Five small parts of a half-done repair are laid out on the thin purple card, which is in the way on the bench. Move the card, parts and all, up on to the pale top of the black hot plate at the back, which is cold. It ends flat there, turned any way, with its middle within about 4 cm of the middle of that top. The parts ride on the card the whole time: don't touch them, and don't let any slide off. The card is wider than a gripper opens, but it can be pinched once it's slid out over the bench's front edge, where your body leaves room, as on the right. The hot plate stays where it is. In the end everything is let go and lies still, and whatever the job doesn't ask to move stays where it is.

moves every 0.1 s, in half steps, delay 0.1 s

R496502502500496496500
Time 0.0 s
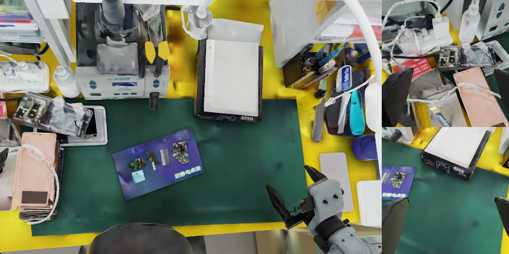C576 R571664258465557574592504539082e571663195 L432666274528556578594502465082e430668211

R494504504501494490500
R487510511503486478494
R479514515504478466494
R467524522503466452489e511474481
R459528526505458442492e519464485
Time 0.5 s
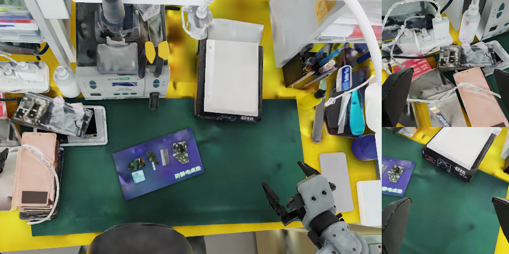C576 R568666260467561572588492548075e572662195 L432666274528556578594502465082e430668211

R446532533504444436488
R442532537506438434491
R444538537504434430487
R444540535504434434490
R446540535502432438486
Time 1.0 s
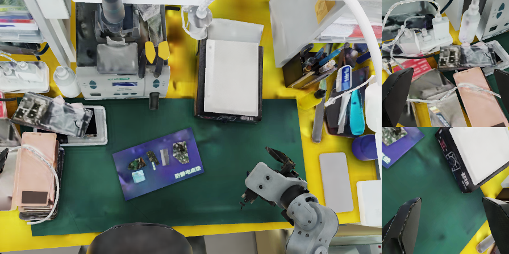C576 R557673268474576559546456577055e578652198 L432666274528556578594502465082e430668211

R446540533501430440490
R450542533497428442487
R452546531495428444491
R453554525491428448487
R457560520487428449491
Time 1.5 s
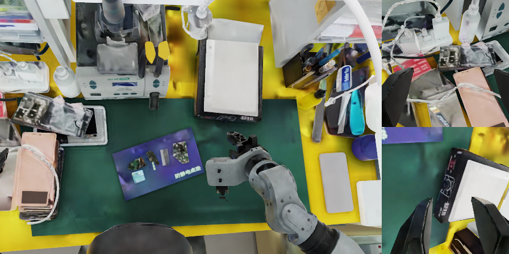C576 R545679277480584550481447582036e583639217 L432666274528556578594502465082e430668211

R461564518483424447486
R463558522485420447490
R465552526487418451487
R466546530487418455491
R472544532488422463493
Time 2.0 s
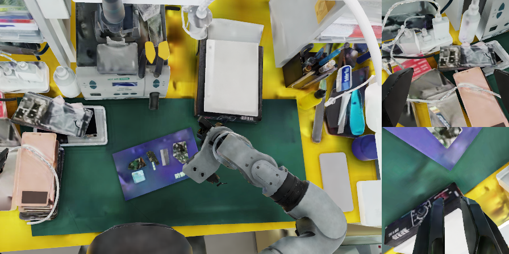C576 R531691283487595530418473550012e575646238 L432666274528556578594502465082e430668211

R476544529486426467500
R484544527487436475500
R485540527489444481500
R495534520493460484500
R499526518495470488500
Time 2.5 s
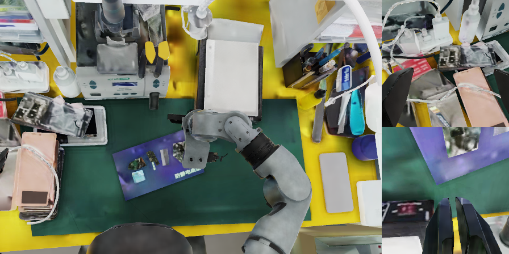C576 R524702287495599515400494504005e561647252 L432666274528556578594502465082e430668211

R501512516498480494500
R499502516500486498500
R499494512502494500500
R493490510
R491486511
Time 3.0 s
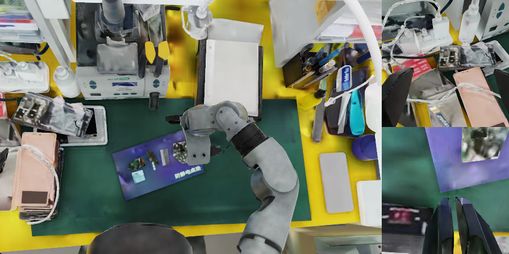C576 R525707288498599511400499493005e556647255 L432666274528556578594502465082e430668211

R491486511
R491486511
R491486511
R491486511
R492490508
R492490508
R492490508
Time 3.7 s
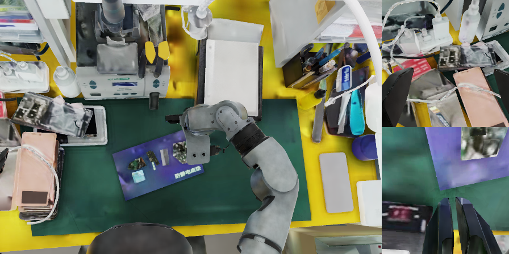C576 R525706288498599512400499492005e556647255 L432666274528556578594502465082e430668211

R492490508
R492490506
R492490506
R494492504
R494494504
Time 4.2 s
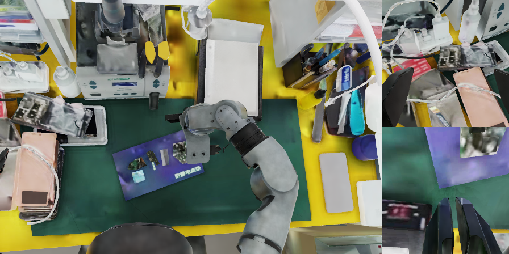C576 R525706289498599512400499492005e556647255 L432666274528556578594502465082e430668211

R494494504
R494492504
R494492504
R494492504
R494494504
R494492504
R496494504
R496494504
R496496504
R496496502
R492500502502490500500
R486508503502482500500
R484516503502476498500
R488520503502476494500
R496516502502484496500
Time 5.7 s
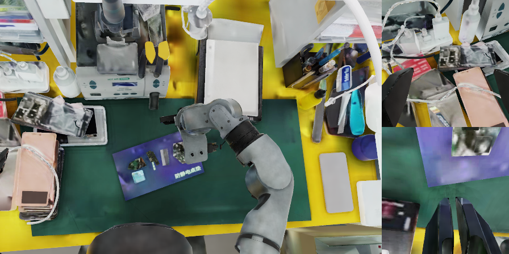C576 R522707289496599513402498481005e553647256 L432666274528556578594502465082e430668211

R502512504502492496500
R504508504
R504508502
R502508500
R502510496
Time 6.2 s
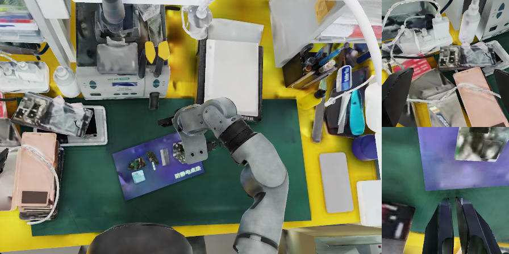C576 R522710289497599513403500476005e552647257 L432666274528556578594502465082e430668211

R506510492
R507510488
R511510483
R513510479
R515508477
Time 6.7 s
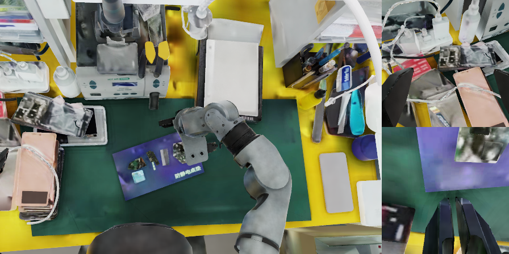C576 R522710289495599515403499476005e554648256 L432666274528556578594502465082e430668211

R517508477496502498500
R517508477496504498500
R517510479496504498500
R517512479496506498500
R517512479496506498500
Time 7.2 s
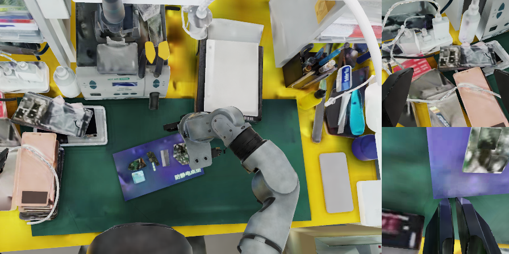C576 R524710287496599515402499479004e557648254 L432666274528556578594502465082e430668211

R519512477496508496500
R521512475494508496500
R521512475494508496500
R520516473494508496500
R518516473496508496500
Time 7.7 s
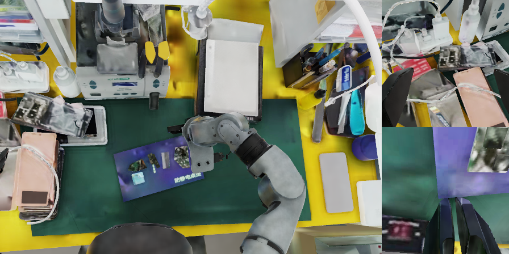C576 R527710285496599516401499485004e560649252 L432666274528556578594502465082e430668211

R520516471494508496500
R522516469494508496500
R522516469492508496500
R520514469492508496500
R520514469492508496500
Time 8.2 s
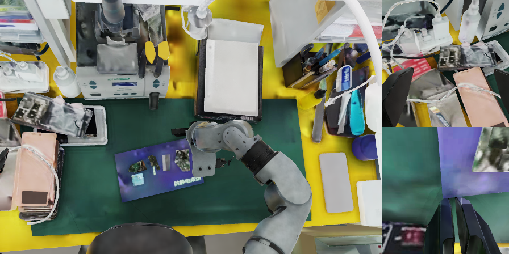C576 R529710283497598517400498492004e564650249 L432666274528556578594502465082e430668211

R520514467492508496500
R518514467494508496500
R518514467494508496500
R518514467492508496500
R518514467492508496500
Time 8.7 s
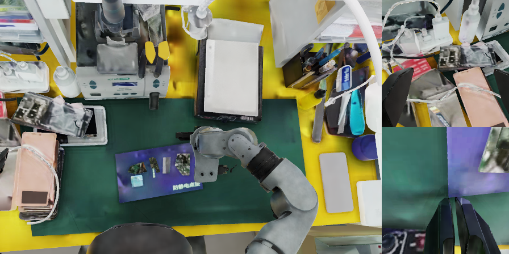C576 R532710280499598517400499499004e567650246 L432666274528556578594502465082e430668211

R516514469492508496500
R514512471492504498500
R515514473492504498500
R514514471494504498500
R513512473494506496500
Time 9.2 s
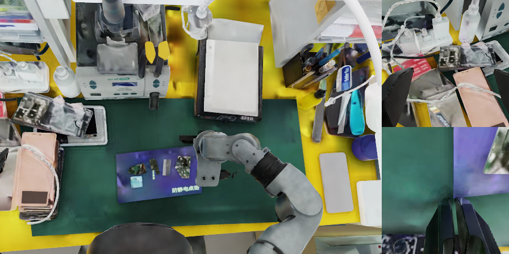C576 R533710278499599517400498504004e569651244 L432666274528556578594502465082e430668211

R512512471492504496500
R513512473492504496500
R513512473492504498500
R511512473494504498500
R511512475494504498500
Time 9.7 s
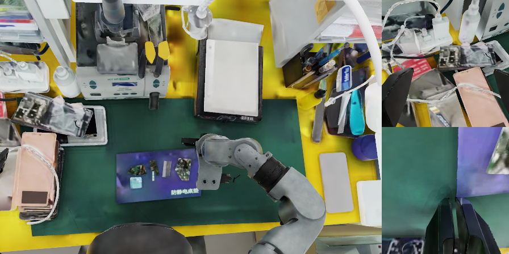C576 R535710276500599517400499507004e570651243 L432666274528556578594502465082e430668211

R511512473494504498500
R511512473494504496500
R511512475492504496500
R511512475492504498500
R511512475492506498500
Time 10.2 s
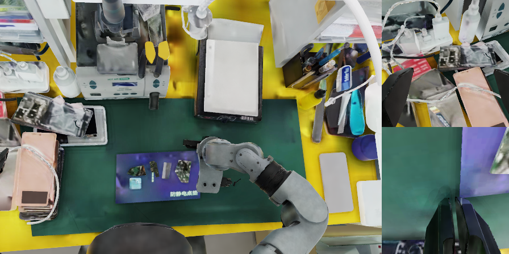C576 R535710275501599517401499510004e571651241 L432666274528556578594502465082e430668211

R507512482494504498500
R505512486494502496500
R505512486494500496500
R505512484494500498500
R503510484494500498500
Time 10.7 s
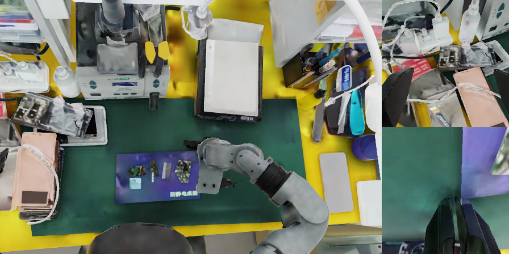C576 R536710274501599517401499512004e571651241 L432666274528556578594502465082e430668211

R503510484494500498500
R505510484494500498500
R505510484494500498500
R505510484494500498500
R505510486494500498500
R505510484494500498500
R505510484494500498500
R505510484494500498500
R505512486494500498500
R502504492494494498500
R500496498494488498500
R494486506494480498500
R487478519496476500500
R477488511496482500500
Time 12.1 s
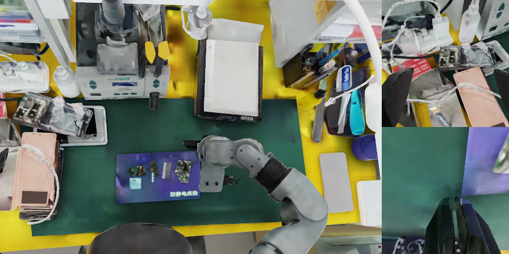C576 R535708276502599515400501503004e570650243 L432666274528556578594502465082e430668211

R472500500496490500500
R470506494
R482506497
R486514499
R484520499
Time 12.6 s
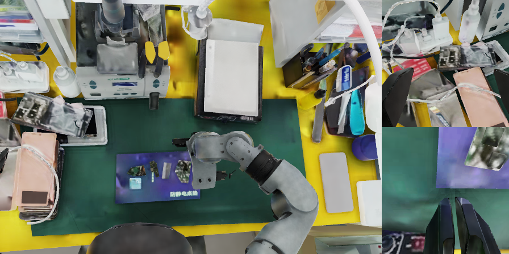C576 R529708276500599513400500496004e566651246 L432666274528556578594502465082e430668211

R488526499
R494526498
R500520500
R502518496
R499522488e498510496
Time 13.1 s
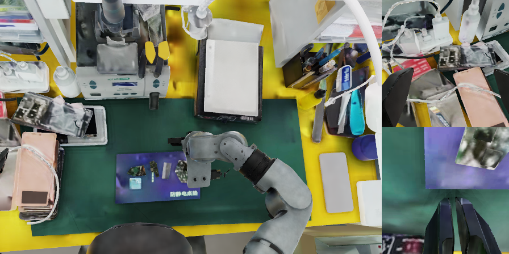C576 R527710277500599515400501496005e565652247 L432666274528556578594502465082e430668211

R495518486
R497514478
R498510472
R500510464494504500500
R500510460494506500500
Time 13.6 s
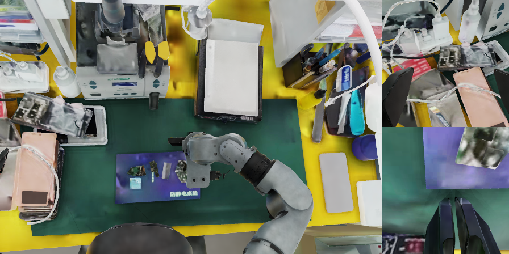C576 R528710277501599517400501499004e565653246 L432666274528556578594502465082e430668211

R500510460492510500500
R502510464492510500500
R502510464492510500500
R502510464494510500500
R502510462494510500500
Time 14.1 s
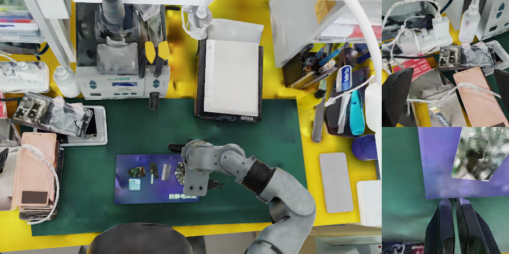C576 R528710273502599517400501507004e567654243 L432666274528556578594502465082e430668211

R502510464494510500500
R502510464494510500500e509498489
R502508464494510500500e510496491
R502510462492510500500
R498512462492512500500
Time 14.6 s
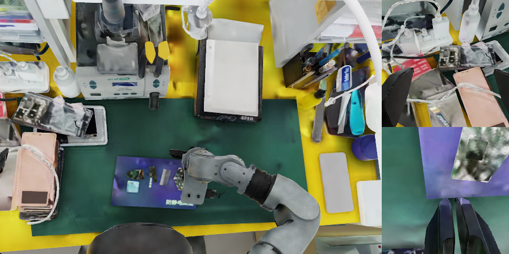C576 R528710269503599517401500515004e569654241 L432666274528556578594502465082e430668211

R500512462494510500500
R500512462494510500500
R500512460494508500500
R500512460492510498500e504498496
R498512458492510498500e504496498
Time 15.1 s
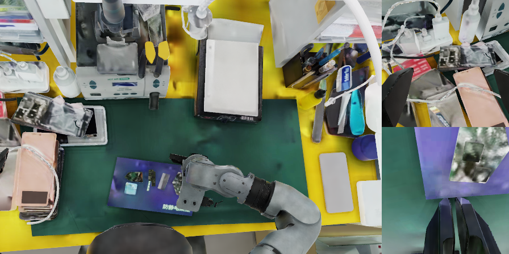C576 R528710266503598517403499524004e570656239 L432666274528556578594502465082e430668211

R498512458492510498500
R498510458492510500500
R498510458492510500500
R498508460492510500500
R498508460492510500500e500502498
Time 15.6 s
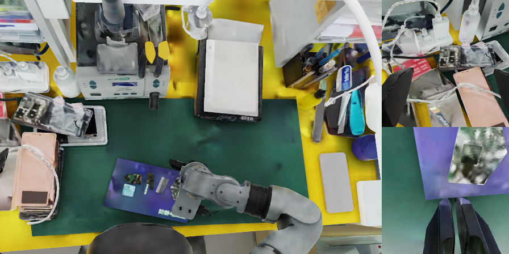C576 R527710261505598516406499533004e571656238 L432666274528556578594502465082e430668211

R496510460492508500500e498500502
R496510460492510500500
R496510460492510500500
R494508460492508500500
R499504474494506498500e496496508
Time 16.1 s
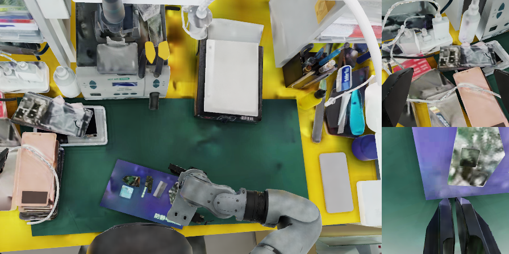C576 R527710258506599516409499542004e570656239 L432666274528556578594502465082e430668211

R501500488494504498500e499484514
R504486496494506500500
R500474506500510504500
R496456508506518506500
R492444506510524507500
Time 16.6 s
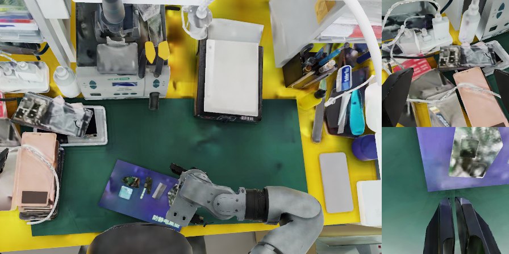C576 R527707258508599514411500546004e570653241 L432666274528556578594502465082e430668211

R492450502510522507500e499476516
R494462504510518507500e499472518
R500484496502510504500
R501504488496504502500
R500506492
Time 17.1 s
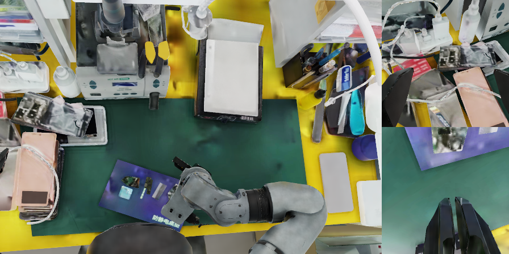C576 R526699260507598520418494557004e570650243 L432666274528556578594502465082e430668211

R500508494
R500500500
R500500500
hold
hold
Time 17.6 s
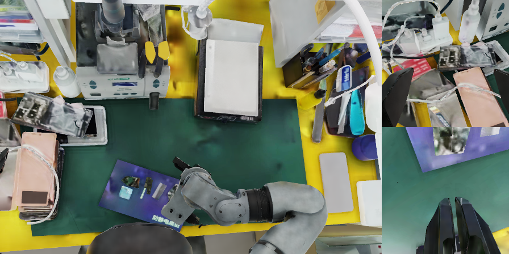C576 R526699259506598519418494557004e570650243 L432666274528556578594502465082e430668211

hold
hold
hold
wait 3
R490500501502504502500
R482500503502508504500
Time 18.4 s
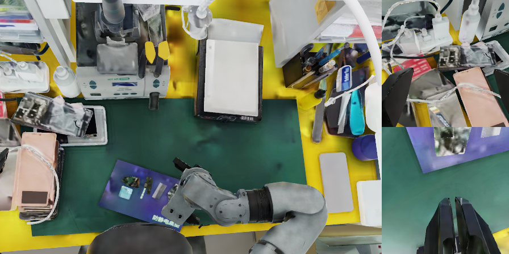C576 R526699259506598519418494557004e569650244 L432666274528556578594502465082e430668211

R462500504501522512500
R450502509501532516500e448510541
R427504512497546522500
R415506515493558526500
R403508514486566529500
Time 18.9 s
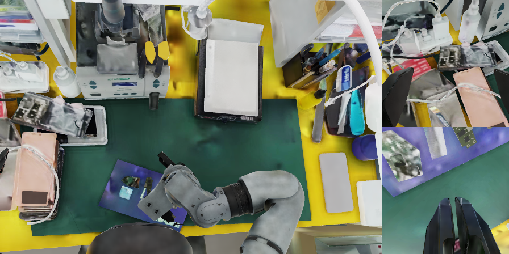C576 R513698261496598520432483571004e558654250 L432666274528556578594502465082e430668211

R403506520484568527500
R403506522477568523500
R403504526475566521500
R415510525477558513500
R429516524478548507500e419498491
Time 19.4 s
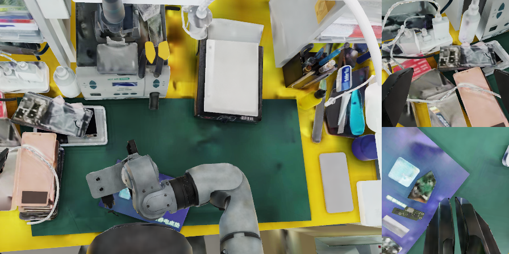C576 R489700264483598509474487596004e536660253 L432666274528556578594502465082e430668211

R453520519484534499500e440492493
R467522510486522497500
R482520507492512494500
R490514505498504496500
R498508502
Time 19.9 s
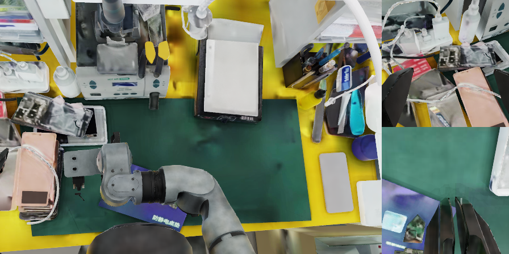C576 R481704267484599503495496600004e524660251 L432666274528556578594502465082e430668211

R496500498
R496498498
R496498498
R496498498
R496498498
R496498498
R496498498
R496498498
hold
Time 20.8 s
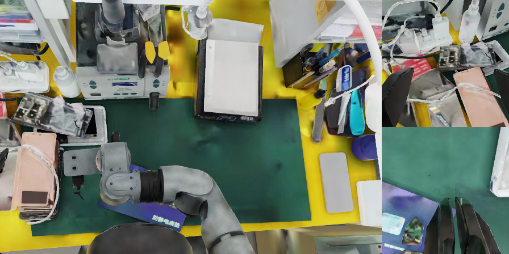C576 R480705267485599503496496600004e523661250 L432666274528556578594502465082e430668211

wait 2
R500506500
R502518500
R502528502
R504530502
R502520504
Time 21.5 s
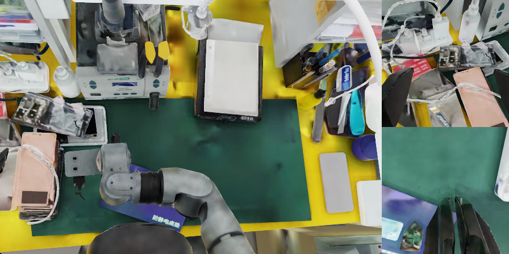C576 R481708267485599503495496600004e523662249 L432666274528556578594502465082e430668211

R500512502
R500508502
R500508500
R504508498
R508508498
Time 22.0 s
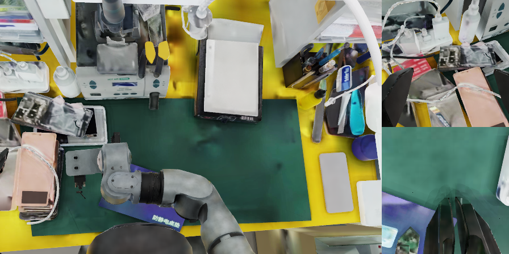C576 R480710268485599503495496600004e524663248 L432666274528556578594502465082e430668211

R516506495
R522506493
R526506491
R524508491
R524508491498502498500
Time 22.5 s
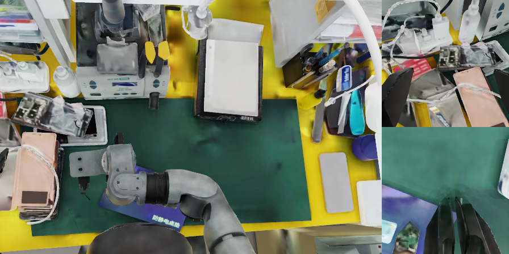C576 R482710268484599504494494600004e526664249 L432666274528556578594502465082e430668211

R526510493
R528508492
R528508490498504496500
R528508490498506496500
R528508490498504498500
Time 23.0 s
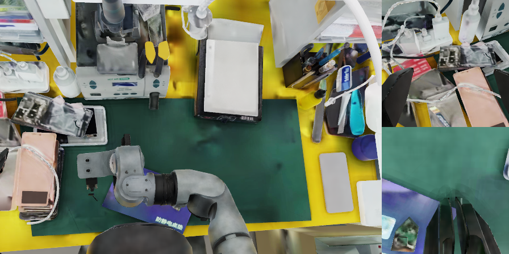C576 R486710267483598505494494600004e530665249 L432666274528556578594502465082e430668211

R528508490
R527508488
R525508489496504496500
R525508489496504496500
R527508488496504496500
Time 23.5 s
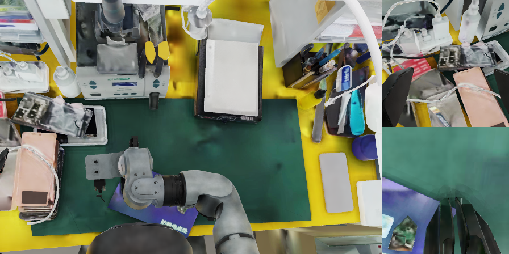C576 R490710267483598506495493600004e534665249 L432666274528556578594502465082e430668211

R527508488
R527512488
R525512489498504498500
R527512488
R529512488496506496500
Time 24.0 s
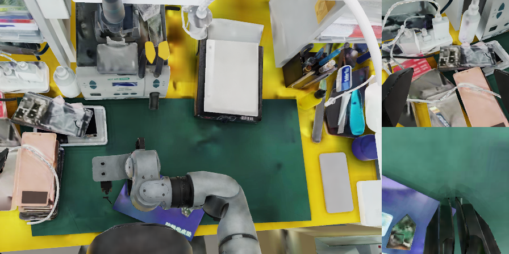C576 R493710266483598506496493600004e537666249 L432666274528556578594502465082e430668211

R525510489496504496500
R525512489496504494500
R525512489496504494500
R525512489496504496500
R525512487494504496500
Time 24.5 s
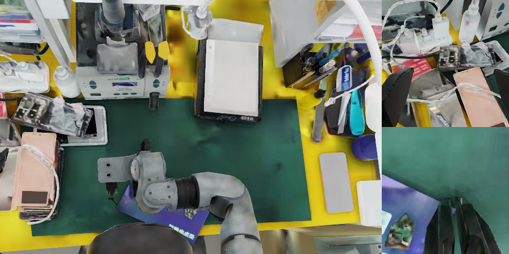C576 R496709265483598507496492600004e540666248 L432666274528556578594502465082e430668211

R523510487494504496500
R523510487494506496500
R523510487496506496500
R521510487496504496500
R521510489496504496500
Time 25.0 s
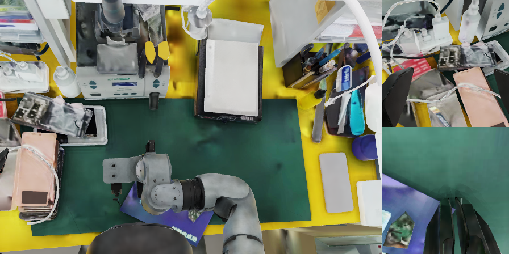C576 R499709265483598507497492600004e542666248 L432666274528556578594502465082e430668211

R521510489496504496500
R521510489496504496500
R517510489496504496500
R517510489496502496500
R517510489494504496500
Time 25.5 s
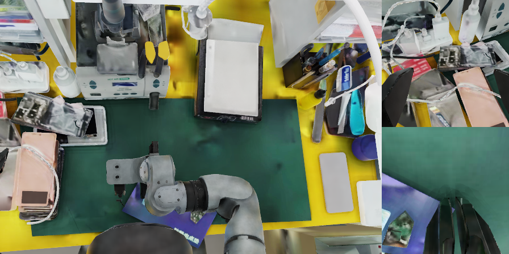C576 R500709264484598508498492600004e543666248 L432666274528556578594502465082e430668211

R513508489494502496500
R510508491494504496500
R510508491494504496500
R510510491496502496500
R510508491
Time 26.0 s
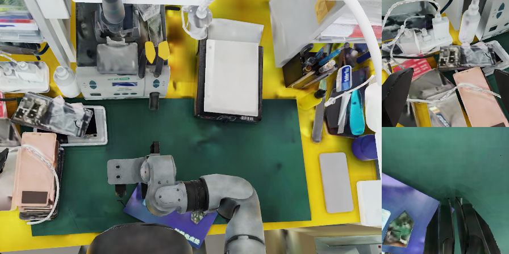C576 R501710264484598508498492600004e544666248 L432666274528556578594502465082e430668211

R508508492
R508508492
R510508491
R510508491
R508508492
R508508492
R510508491
R510508491
R508508492
R509508489
R513508487
R517508485
R521508481
R521508479
R523512479
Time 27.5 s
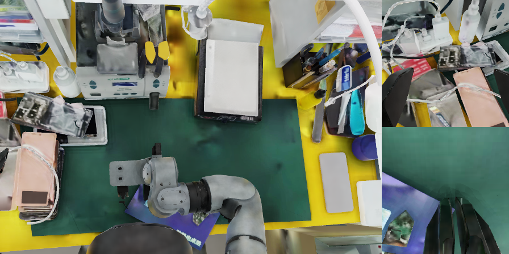C576 R502710263484598508498492600004e545666247 L432666274528556578594502465082e430668211

R523512479
R525512477494500496500
R527510474494500496500
R526510472494500496500
R525510475494502496500
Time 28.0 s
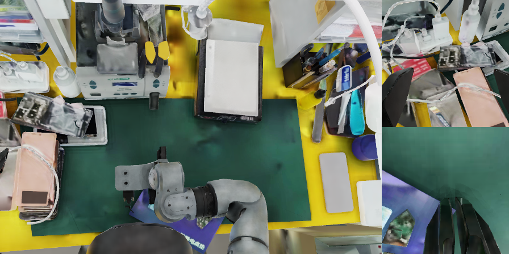C576 R505709262484598509497490600004e548667246 L432666274528556578594502465082e430668211

R523508477494502496500
R511504485494502496500
R500500494494500496500
R494488502498500502500
R490474509504498508500
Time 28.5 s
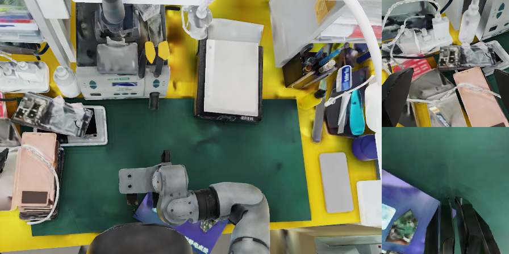C576 R507709260485599507498493600004e549667245 L432666274528556578594502465082e430668211

R494454506511496517500
R498440504517494523500
R500450502515494521500
R496464496513494517500
R498482496507498510500
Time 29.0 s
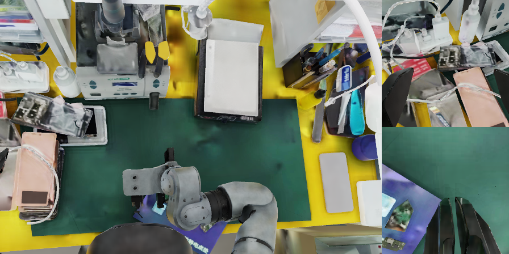C576 R506700261473595514495484599004e553666245 L432666274528556578594502465082e430668211

R502494498502500506500
R502504498
R502508498
R500500500
R500500500
